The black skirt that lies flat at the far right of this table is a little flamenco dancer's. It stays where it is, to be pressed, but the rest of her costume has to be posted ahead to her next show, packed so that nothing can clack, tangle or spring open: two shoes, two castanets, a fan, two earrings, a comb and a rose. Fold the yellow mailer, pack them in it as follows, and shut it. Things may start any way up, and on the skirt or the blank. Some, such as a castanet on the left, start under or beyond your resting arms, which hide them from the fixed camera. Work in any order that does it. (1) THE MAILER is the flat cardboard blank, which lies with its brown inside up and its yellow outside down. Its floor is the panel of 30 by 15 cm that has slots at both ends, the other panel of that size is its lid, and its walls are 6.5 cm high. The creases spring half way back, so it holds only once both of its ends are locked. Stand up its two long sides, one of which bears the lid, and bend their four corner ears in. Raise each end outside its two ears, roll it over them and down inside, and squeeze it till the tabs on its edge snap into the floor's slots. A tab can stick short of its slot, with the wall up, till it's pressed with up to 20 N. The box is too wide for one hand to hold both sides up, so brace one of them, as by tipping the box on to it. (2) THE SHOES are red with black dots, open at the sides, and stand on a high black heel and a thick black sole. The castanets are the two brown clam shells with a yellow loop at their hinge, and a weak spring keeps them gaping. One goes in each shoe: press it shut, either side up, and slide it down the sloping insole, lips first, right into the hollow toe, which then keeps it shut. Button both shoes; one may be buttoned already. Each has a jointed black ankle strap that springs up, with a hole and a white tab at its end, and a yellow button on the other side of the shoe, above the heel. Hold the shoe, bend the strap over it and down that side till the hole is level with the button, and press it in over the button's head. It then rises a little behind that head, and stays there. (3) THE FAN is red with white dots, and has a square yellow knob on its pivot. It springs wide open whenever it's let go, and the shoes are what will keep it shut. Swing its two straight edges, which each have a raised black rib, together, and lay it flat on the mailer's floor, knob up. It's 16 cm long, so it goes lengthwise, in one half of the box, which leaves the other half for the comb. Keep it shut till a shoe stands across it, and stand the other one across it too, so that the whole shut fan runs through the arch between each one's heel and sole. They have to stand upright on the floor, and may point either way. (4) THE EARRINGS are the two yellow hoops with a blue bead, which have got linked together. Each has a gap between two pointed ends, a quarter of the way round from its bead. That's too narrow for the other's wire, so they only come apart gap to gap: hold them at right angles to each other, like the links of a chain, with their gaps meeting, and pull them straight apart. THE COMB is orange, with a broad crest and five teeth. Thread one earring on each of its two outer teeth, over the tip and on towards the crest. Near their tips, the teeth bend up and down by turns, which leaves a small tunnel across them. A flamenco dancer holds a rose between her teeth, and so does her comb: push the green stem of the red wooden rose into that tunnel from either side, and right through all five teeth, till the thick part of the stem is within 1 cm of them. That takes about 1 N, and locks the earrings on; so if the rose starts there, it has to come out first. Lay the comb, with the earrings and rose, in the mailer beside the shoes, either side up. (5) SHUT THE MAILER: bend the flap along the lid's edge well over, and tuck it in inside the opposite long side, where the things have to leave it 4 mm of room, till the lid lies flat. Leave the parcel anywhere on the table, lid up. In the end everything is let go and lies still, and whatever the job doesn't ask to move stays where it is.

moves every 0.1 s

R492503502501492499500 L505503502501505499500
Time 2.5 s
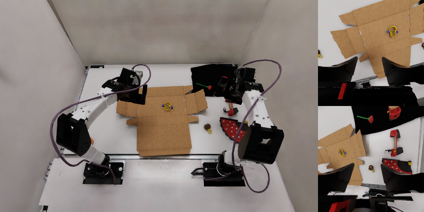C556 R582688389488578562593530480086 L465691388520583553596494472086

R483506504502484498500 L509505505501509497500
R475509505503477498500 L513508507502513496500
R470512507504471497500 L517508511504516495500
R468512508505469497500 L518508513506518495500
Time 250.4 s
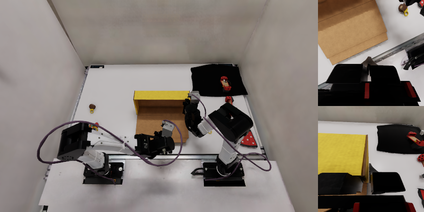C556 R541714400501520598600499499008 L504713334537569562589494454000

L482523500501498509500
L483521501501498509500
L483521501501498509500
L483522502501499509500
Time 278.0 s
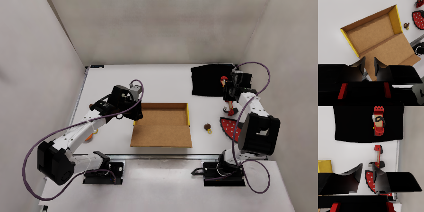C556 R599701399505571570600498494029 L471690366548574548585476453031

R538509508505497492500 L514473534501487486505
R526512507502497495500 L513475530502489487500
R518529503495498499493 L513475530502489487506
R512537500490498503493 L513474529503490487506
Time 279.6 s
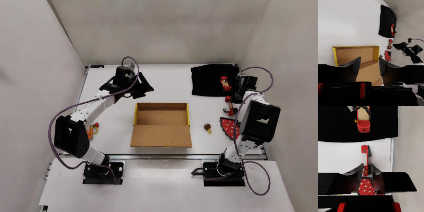C556 R611714401509577564600495492023 L481680395550561562577437500064

R497498497 L509473526504494489500
R497497497 L508475525504495490500
R497498497 L506477521505496492500
R498498497 L505481514504498494500
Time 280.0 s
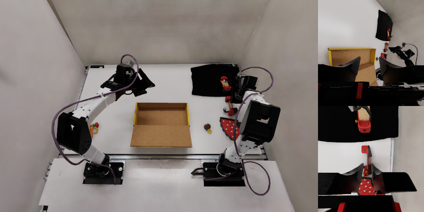C556 R611714401508576564600495493023 L483679399551559563573432505066

R498498497 L503484509503499496500
R498498497 L502487507502499498500
R498498497 L501489505501499499500
R498498497 L500490505
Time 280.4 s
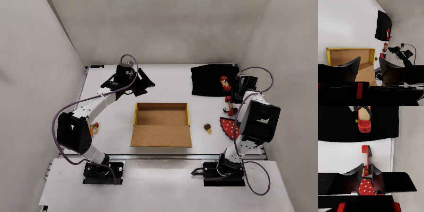C556 R611714401508577564600496493023 L483679400551559563572431506066

R499498497 L500490505
R499497498 L500490505
R500496499 L500490505
R499496500 L501489506
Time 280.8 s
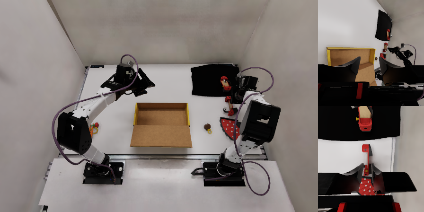C556 R610714401506577563600496494023 L483679399551559563572431506066

R500496500 L501489506
R500496500 L501489506
R500496500 L501489506
R500496500 L501489506
R500496500 L500490505
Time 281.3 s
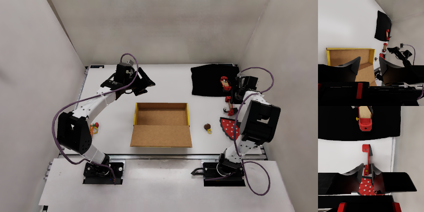C556 R610714401506577563600496494023 L483677400551558563572431505066

R500496500 L500494503
R500496500 L499498502
R500496500
R500498500
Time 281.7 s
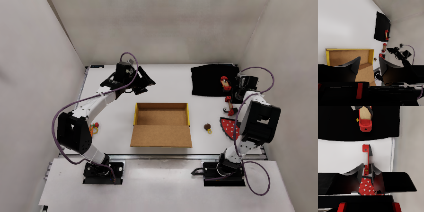C556 R610714401506577564600496494023 L483676400551558564572431505066

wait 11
R501509500497500500500
R502518499495500501500
R503524500494500501500
R503528500492500502500
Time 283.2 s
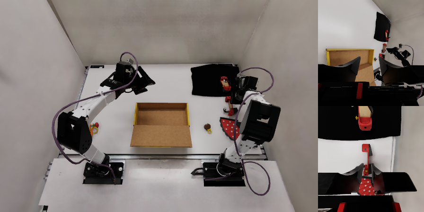C556 R611716400506579562600497495023 L483676401551558564572431505066

R502526500493500502500
R502517502496500501500
R501514501497500501500
R501514502497500501500
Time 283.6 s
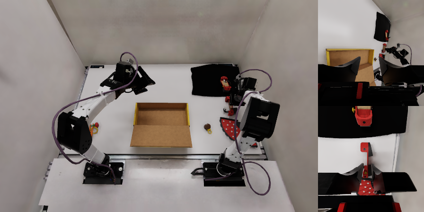C556 R611720400505581558600498495023 L483676401551558564572431505066

R501516502496500501500
R501517502496500501500
R501516502496500501500
R501514502497500501500
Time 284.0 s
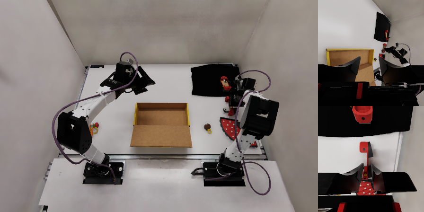C556 R611723400504583556600499495023 L483676401551558564572431505066

R501511502
R501509502
R501507502
R501507502
R501507502
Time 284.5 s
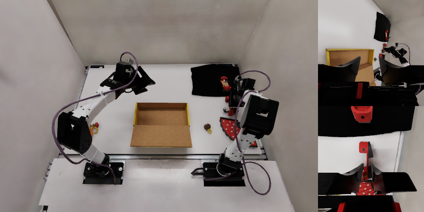C556 R611724400504583556600499495023 L483676401551558564572431505066

R501507502
R500506502
R500503502
hold
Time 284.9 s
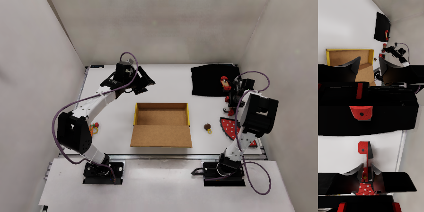C556 R611726400503584554600500495023 L483676401551558564572431505066

R501499502
hold
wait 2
R500500501500500500478
R500500501500500500478
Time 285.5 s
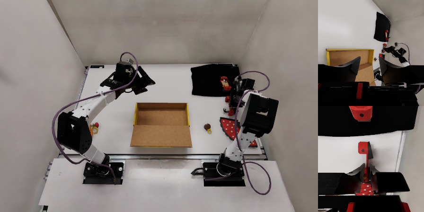C556 R611726400503584554600500495008 L483676401551558564572431505066

R500500501500500500487
hold
hold
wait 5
R494476499506498497497
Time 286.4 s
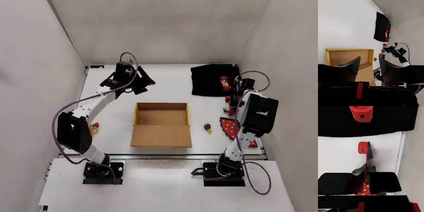C556 R611726400503584555600500495003 L483676401551558564572431505066

R488453498512497495498
R480434497517495494498
R473422497521493493498
R463437500518494498498
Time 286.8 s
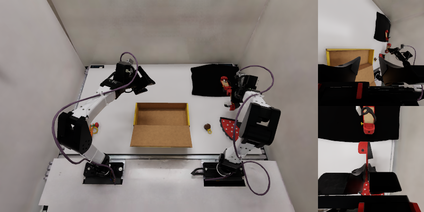C556 R607707401506573568600494498003 L483676401551558564572431505066

R457461498512495504497
R459483497506497508498
R456494498502499512498
R452494500502499514498
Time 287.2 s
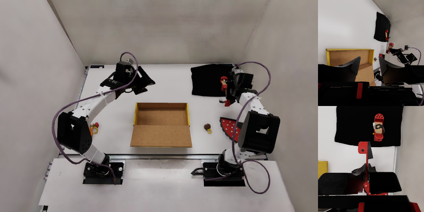C556 R597701403500568573600498502003 L483676401551558564572431505066

R446492501503498516498
R458492499502499513498
R458491499502499514498
R457490500502499515498
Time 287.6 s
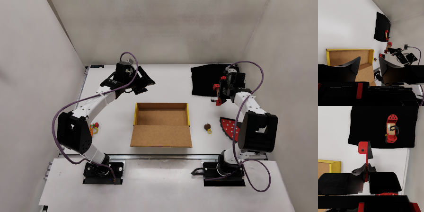C556 R585701404492568573600508504003 L483676401551558564572431505066

R449489502501498516498
R457489501502498514498
R457489502501498514497
R456488502500499515498
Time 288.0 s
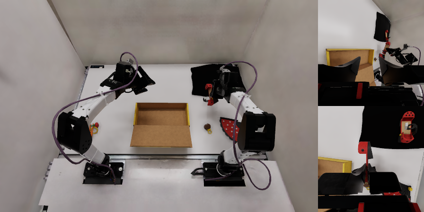C556 R573701404483568572598519506003 L483676401551558564572431505066

R449487503500498516498
R458488503500498514498
R458490501499498514498
R457490500498499515497
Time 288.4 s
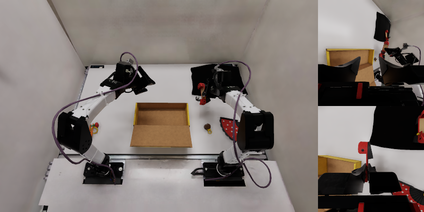C556 R562700404474567570595529507003 L483676401551558564572431505066

R448489499497498516497
R457489499499498513498
R458489497498498514498
R458489495497499514498
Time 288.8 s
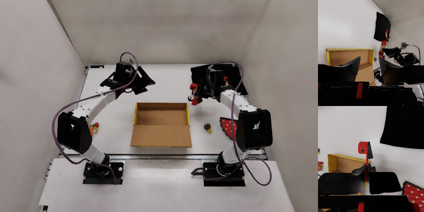C556 R550699403466566567592539507003 L483676401551558564572431505066

R449488494496498516497
R458489496497497513497
R458488494497498513498
R458488493496498513497
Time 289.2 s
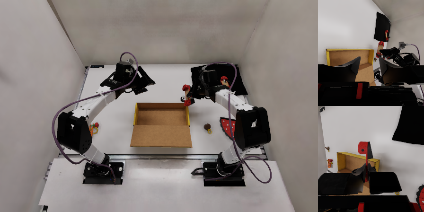C556 R539698401459566562587548507003 L483676401551558564572431505066

R450487490495498515497
R458488492496497513497
R458488491495498513497
R458487491495498513497
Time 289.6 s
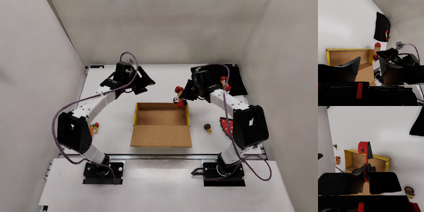C556 R528698398451566557583556506003 L483676401551558564572431505066

R450486489494498514497
R457487489495497512498
R459487490495498512498
R462486492495498512497
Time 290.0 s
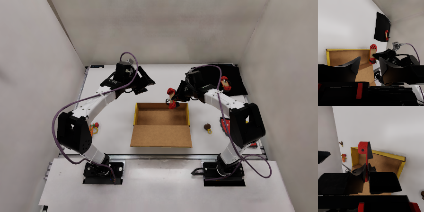C556 R517697395445566552578563504003 L483676401551558564572431505066

R461486492495498511497
R461486491495497511497
R469486493496498509497
R475485496499498508498
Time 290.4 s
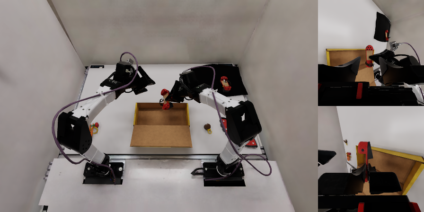C556 R508696393441565547574567502003 L483676401551558564572431505066

R478485497501498507498
R479485497502497506498
R480485498502497505497
R481485499502497505498
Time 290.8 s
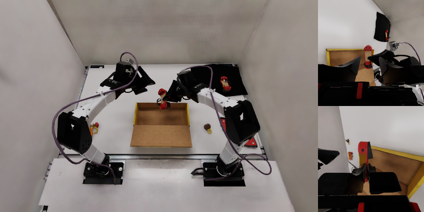C556 R505695393439564546573568502003 L483676401551558564572431505066

R482485499502497505498
R483486497502496505497
R484488497502497504497
R486489497502497504498
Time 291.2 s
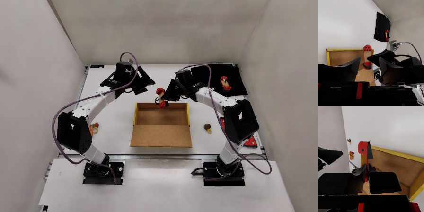C556 R502694393437563546572569504003 L483676401551558564572431505066

R489489497501498504497
R491490497501498504498
R491490498501498504497
R491490498501498504497
R491490498501498504497
R492490497501498504497
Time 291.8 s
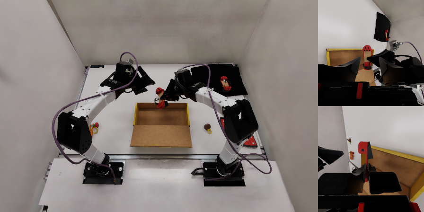C556 R501693393437562546572569505003 L483676401551558564572431505066

R492491497501498504498
R492491498501499503498
R493491498502499503497
R493492498502499503497
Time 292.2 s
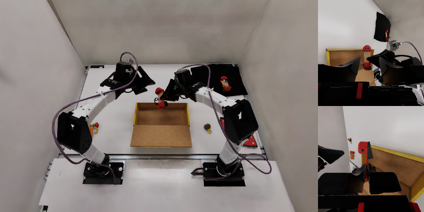C556 R501693393436562545571570505003 L483676401551558564572431505066

R494492498501499503498
R494492499501499503498
R494493498501499503497
R494493498501499503498
R494492498501499503497
R494493498501499503498
R494493499501499503498
R494493499501499503498
R494493499501499503498
R494493499501499503497
R494493499501499503498
R495493499
R496494499
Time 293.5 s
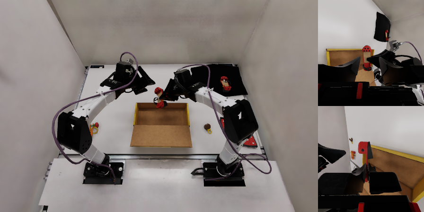C556 R500692393435561545570571506003 L483676401551558564572431505066

R498495499
R499496499
R499496500
R499497500
R499497500
R499497500
R499497499
R499497499
R499497499
R500497500
R500497500
R500497500
R500497500 L506508501498502501500
R500497500 L512516502496503501500
R500497500 L518523504495504502500
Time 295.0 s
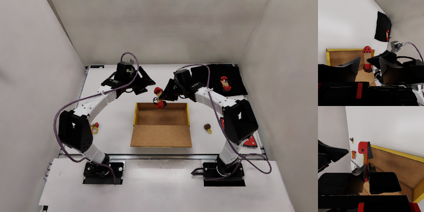C556 R499692393434560545569572506003 L484679402550560562573432507066

R500497500 L521524503494505502500
R500497500 L520514501497504501500
R500498500 L518507500498504501500
L516504500499504500500
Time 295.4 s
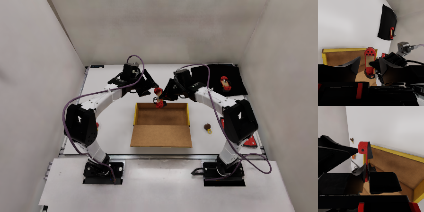C556 R499691393434560545569572506003 L488686403551564558574434508066

L515504502499503500500
L512506499
L511506498
L511504498499503500500
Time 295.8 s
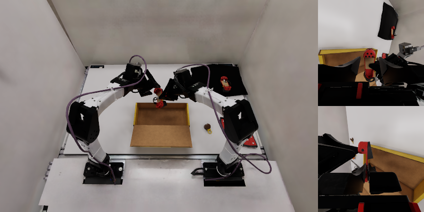C556 R499691393434560545569572506003 L490688404551565556575434508066

L512504500
L513505500
L513505500499503500500
L512501499
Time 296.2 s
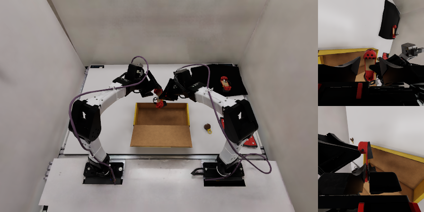C556 R499691393434560545569572506003 L491690404551567554576435509066

L510498500
L508498498
L507497498
L507497498
L507497498
L507497498
L507497498
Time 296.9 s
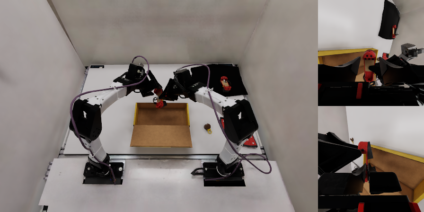C556 R499691393434560545569572506003 L492690404551567554576435508066

L506498498
L504500498
L502501499
hold
hold
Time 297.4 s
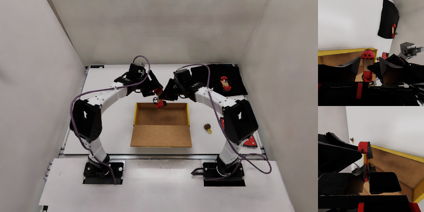C556 R499691393434560545569572506003 L493689404552566554576435507066

L501501500500500500460
L501501500500500500460
L501500500500500500460
L500501499500500500460
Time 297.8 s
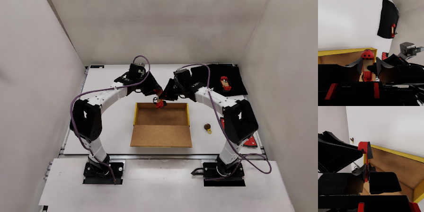C556 R499691393434560545569572506003 L494689404553566554575434507044

L500501499500500500460
L500501500500500500460
hold
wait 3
L500501500500500500514
